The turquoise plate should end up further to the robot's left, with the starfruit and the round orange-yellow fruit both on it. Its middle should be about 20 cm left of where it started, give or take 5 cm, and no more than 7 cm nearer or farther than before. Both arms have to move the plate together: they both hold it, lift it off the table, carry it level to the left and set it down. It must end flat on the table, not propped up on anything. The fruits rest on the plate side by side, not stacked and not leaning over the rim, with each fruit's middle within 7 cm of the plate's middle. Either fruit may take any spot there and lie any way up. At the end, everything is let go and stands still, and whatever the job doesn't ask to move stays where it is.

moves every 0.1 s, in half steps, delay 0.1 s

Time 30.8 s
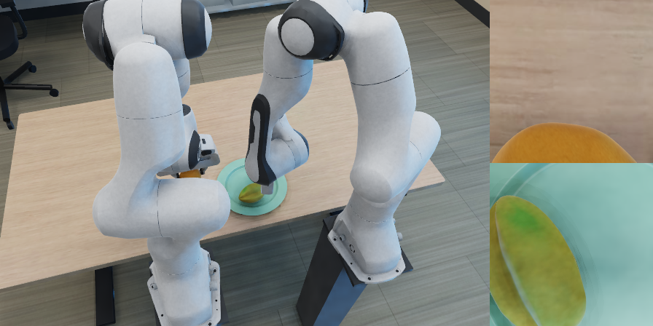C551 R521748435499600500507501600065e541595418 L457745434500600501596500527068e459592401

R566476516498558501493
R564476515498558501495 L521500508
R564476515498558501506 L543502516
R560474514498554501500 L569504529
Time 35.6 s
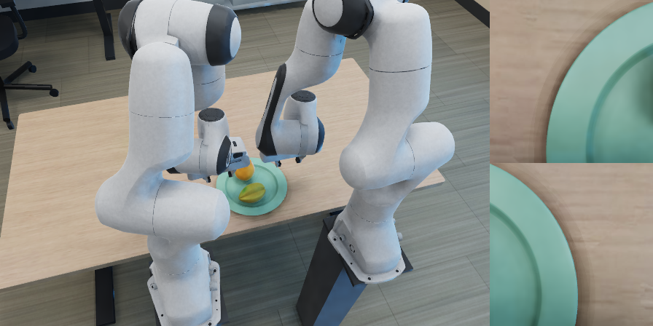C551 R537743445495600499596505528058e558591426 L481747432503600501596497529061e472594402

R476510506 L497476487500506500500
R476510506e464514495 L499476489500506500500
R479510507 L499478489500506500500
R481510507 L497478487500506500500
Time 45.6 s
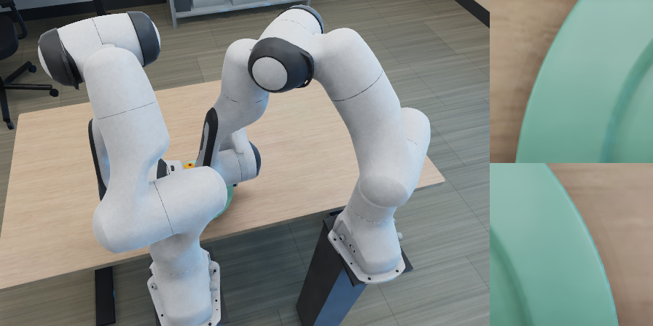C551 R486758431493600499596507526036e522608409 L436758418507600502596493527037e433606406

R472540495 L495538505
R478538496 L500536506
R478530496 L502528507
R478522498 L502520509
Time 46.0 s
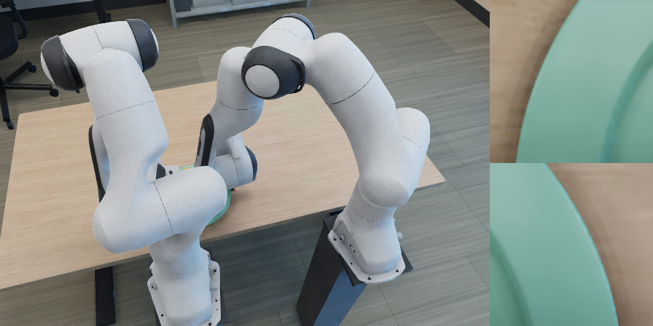C551 R486764431495600498597506525036e519613410 L435764417508600501596492527036e431612409

R478518498 L500514508
R478514498501496504500 L500508508
R476510498501496504500 L500506508
R476510498501496504500 L500506508
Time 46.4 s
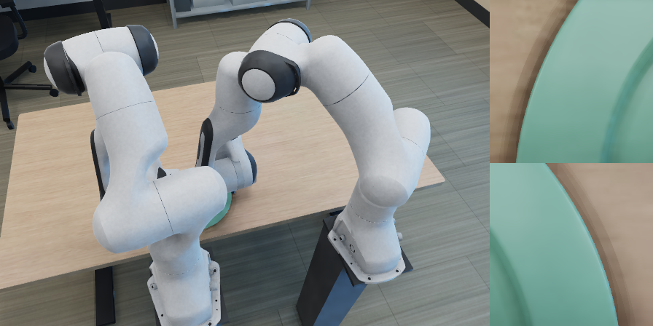C551 R486766431495600498597505525036e518615411 L436767417508600502596492527036e430615411

R476512498501496504500 L500508508
R476514498501496504500 L500510508
R476512498 L500510508
R476512498 L500510508
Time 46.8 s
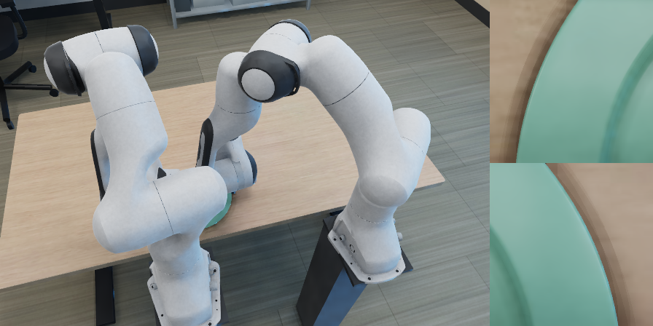C551 R486767431495600498597506526036e518616412 L436767417508600502596492527036e430615411

R476510498 L500508508
R476508498 L500508508
R476508498 L500508508
R476508498 L500508508
R476508498 L500508508
R476508498 L500508508
R488500497 L499502504
R501492498 L498494501
R502492499499496504514 L498492501501500502514
R502490499 L496490501
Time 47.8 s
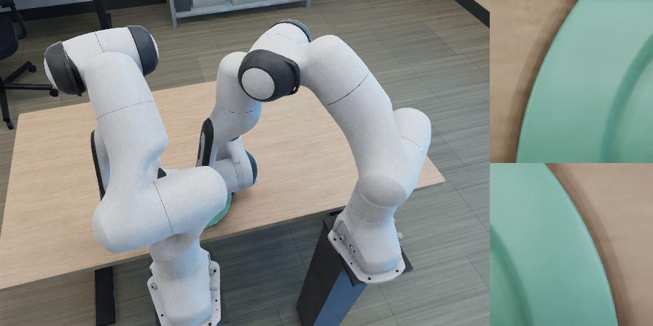C551 R486767431494600498597506525039e518616413 L436767417508600502596492526039e430616411

R504486499499496502505 L496488501501500502505
R502482499501496502494 L494486500501500502495
R503474497501496502504 L494478498501500502504
R503466497499496502511e514470493 L492472498499500504511
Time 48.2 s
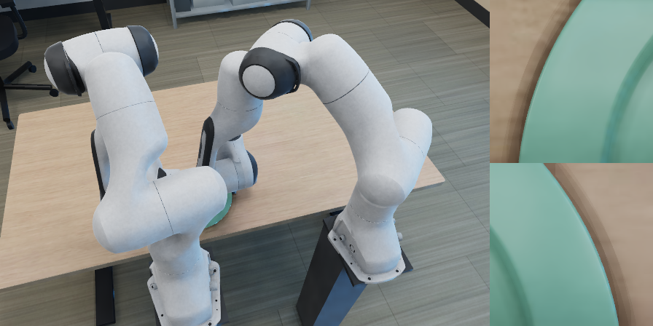C551 R486767431494600498596507525046e519616414 L436767417508600502596492526046e430616411

R505452497 L490456497
R505438497 L490442497
R507406498 L490410497
R509380496 L491384494
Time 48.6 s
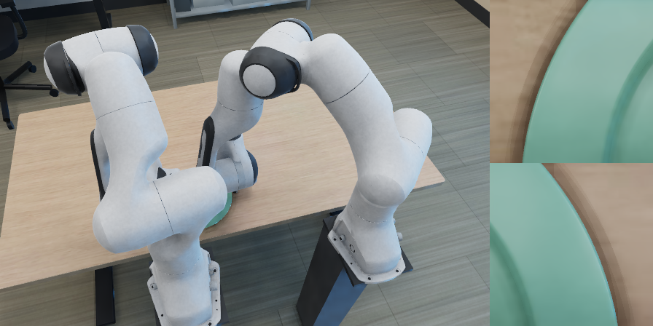C551 R486765432493600499596507526050e520613412 L435765418508600503596492526050e430612409

R516354496 L487354488
R521336491 L481336485
R530330487 L477328479
R529366483 L483362477
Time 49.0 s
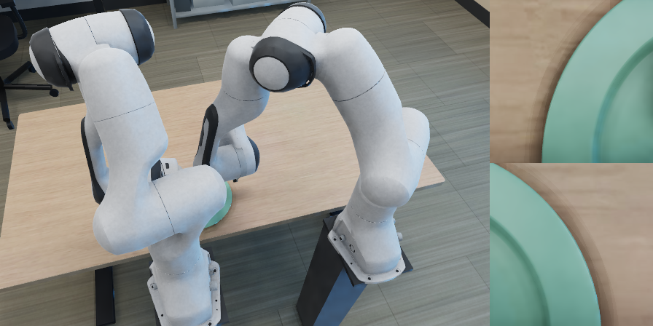C551 R487749435493600500596507528050e526602406 L433750419508600503597492524050e432598397

R536372481 L481368470
R538390481 L486388469
R538400483 L487398470
R530422481 L487424470
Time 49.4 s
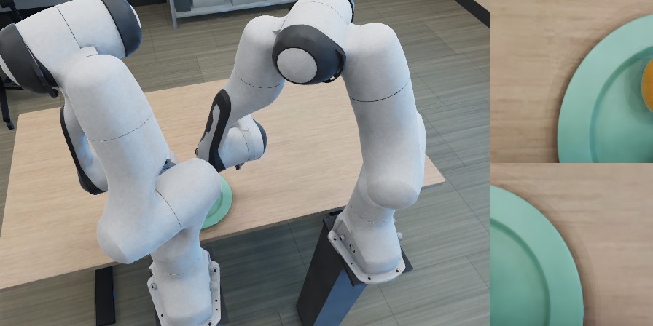C551 R490736435493600500596506528050e534591398 L430735420509600504596490525050e433585380

R521444477 L488450466497498505500
R515462475 L495472464495498505500
R513472476 L504484468495498505500
R512476478 L507488473493498504500
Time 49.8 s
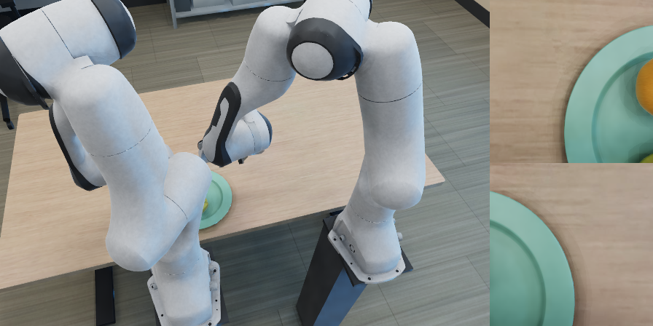C551 R491731435493600500596507528050e538587395 L428730418509599505596490525050e434581371

R510476480 L505488474493496504500
R507476481 L501486480495498505500
R504478486 L497484487497498505500
R502482492 L495486495498500506500
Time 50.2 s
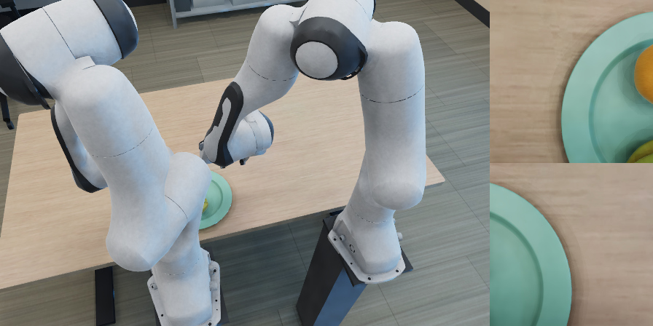C551 R492730433493600498596507527050e540585394 L430730416509600503596491526050e436580370

R501490498 L494490498
L496496501
R499506504
R499508504 L503504505
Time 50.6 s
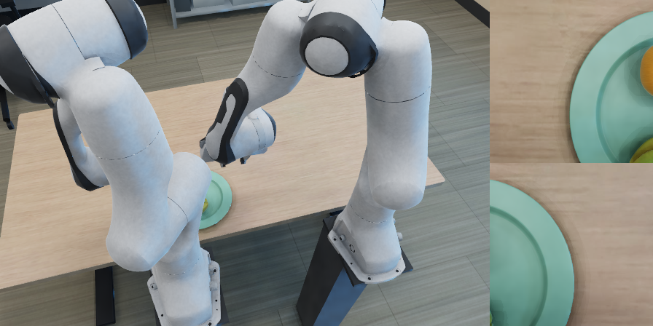C551 R493727432492600497596508527050e543584393 L428728415506600502596494526050e439578369

R497508503 L503506505
R497508503 L503506505
R497508503 L503506503
R497508503 L501506502
R497508503 L499506502
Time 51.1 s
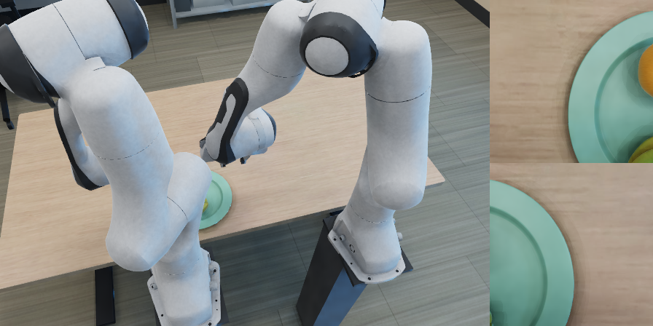C551 R493727432492600497596508527050e543584394 L429728415506600502597494525050e440578369

R497508503 L499506502
R497508503 L499506502
R497506503 L501506504
R495504505 L501504504
